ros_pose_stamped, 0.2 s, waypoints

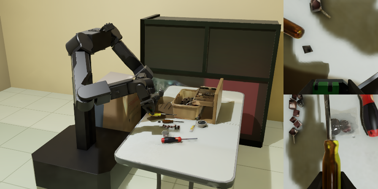R 459 -225 135, 39 11 -91, 25 -97 0, 21. L 400 -75 74, 23 -18 -96, -59 -81 1, 38. Camera 936 -1734 818, -32 88 -34, 94 34 0
right_pose: {position: {x: 0.4591, y: -0.2249, z: 0.1348}, orientation: {x: -0.971, y: -0.124, z: -0.205, w: 0.028}}
right_gripper: {position: 0.0205}
left_pose: {position: {x: 0.4001, y: -0.0750, z: 0.0741}, orientation: {x: 0.941, y: -0.304, z: 0.138, w: 0.051}}
left_gripper: {position: 0.0382}

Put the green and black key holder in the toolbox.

right_pose: {position: {x: 0.4589, y: -0.2245, z: 0.1342}, orientation: {x: -0.969, y: -0.126, z: -0.210, w: 0.026}}
right_gripper: {position: 0.0141}
left_pose: {position: {x: 0.4056, y: -0.0704, z: 0.0871}, orientation: {x: 0.940, y: -0.302, z: 0.149, w: 0.051}}
left_gripper: {position: 0.0303}
